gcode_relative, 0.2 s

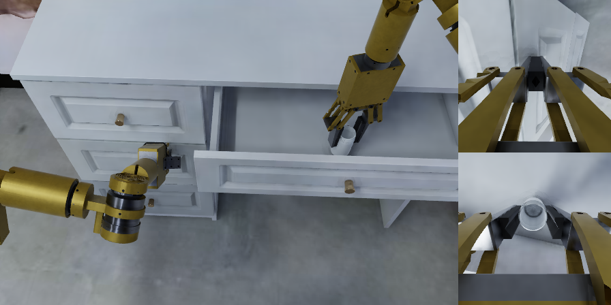R 517 -230 -75, 1 0 -100, 26 -97 0, 37. L 575 169 -259, 64 1 -77, -77 -1 -64, 0. Camera 9 -16 649, 54 3 -84, 5 -100 0

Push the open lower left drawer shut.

T1 G91 G1 X2.1 Y1.5 Z0.7 A0.2 B-0.3 C-0.1 S0.0
T2 G91 G1 X0.7 Y2.2 Z-0.2
